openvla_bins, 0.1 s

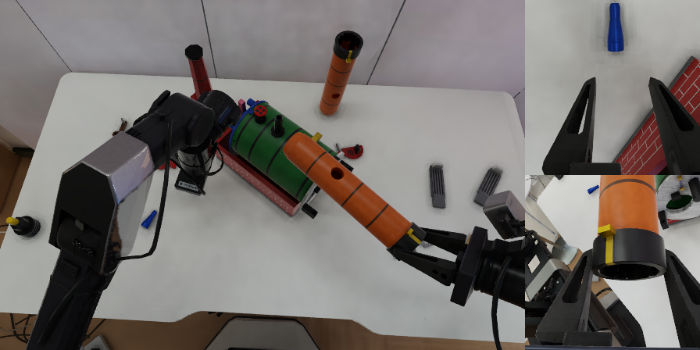R 206 94 470, -79 -25 56, 61 -38 69, 54. L -133 5 708, -13 32 94, 26 -90 35, 44. Camera 729, 0 -39 -92

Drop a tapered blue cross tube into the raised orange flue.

128 127 127 130 128 128 33 127 129 130 127 126 127 112
